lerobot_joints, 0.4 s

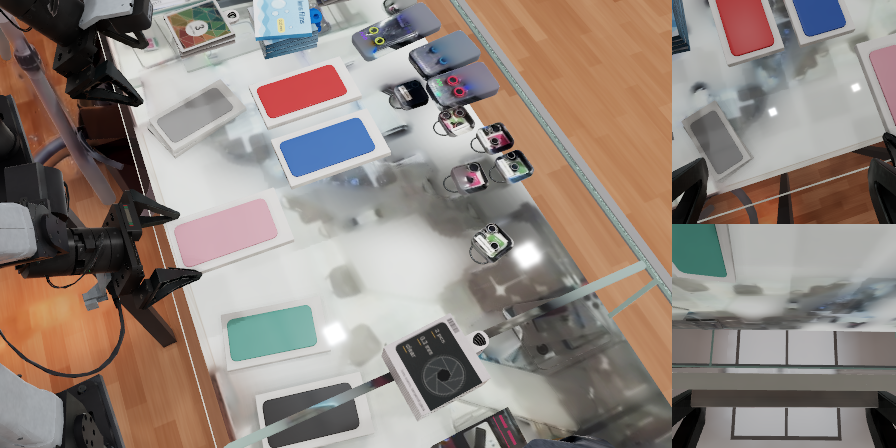R joints 77 98 34 -13 54 -107, 189 -31 171, 81 -5 -58, 5 100 -1, 98. L joints -20 54 46 -49 2 2, 233 161 311, 51 -22 -83, -38 -93 1, 97. Camera 227 -425 874, 21 41 -89, 89 -46 0
{"right_j1.pos": 76.9, "right_j2.pos": 98.1, "right_j3.pos": 33.8, "right_j4.pos": -13.1, "right_j5.pos": 53.6, "right_j6.pos": -106.7, "right_grip.pos": 100, "left_j1.pos": -20.0, "left_j2.pos": 53.8, "left_j3.pos": 46.0, "left_j4.pos": -48.6, "left_j5.pos": 1.6, "left_j6.pos": 1.6, "left_grip.pos": 99}

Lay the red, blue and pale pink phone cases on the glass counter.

{"right_j1.pos": 77.1, "right_j2.pos": 97.8, "right_j3.pos": 34.3, "right_j4.pos": -13.7, "right_j5.pos": 67.1, "right_j6.pos": -106.2, "right_grip.pos": 100, "left_j1.pos": -32.0, "left_j2.pos": 68.4, "left_j3.pos": 49.5, "left_j4.pos": -43.5, "left_j5.pos": -4.7, "left_j6.pos": -14.3, "left_grip.pos": 100}
